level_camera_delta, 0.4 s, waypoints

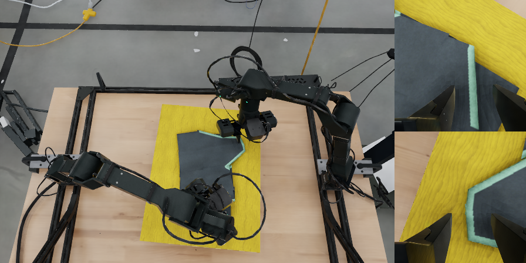R 159 906 394, 1 94 -35, -97 -9 -25, 35. L 69 901 165, 47 84 27, 53 -2 -85, 34. Camera 1040, 0 91 42, 100 0 0

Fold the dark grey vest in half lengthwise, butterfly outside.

R498512498500499500499 L504512502500501501499
